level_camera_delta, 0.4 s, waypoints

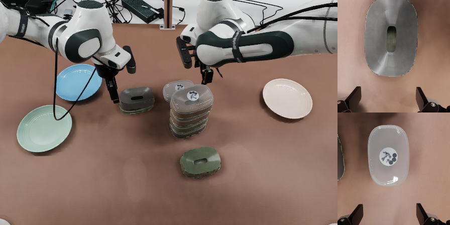R 135 716 598, 1 100 4, -24 -3 97, 88. L -202 734 515, 3 99 -15, 28 -15 -95, 88. Camera 802, 1 86 51, 100 -1 0

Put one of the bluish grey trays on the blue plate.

R500500500500500500501 L516540497494503498499
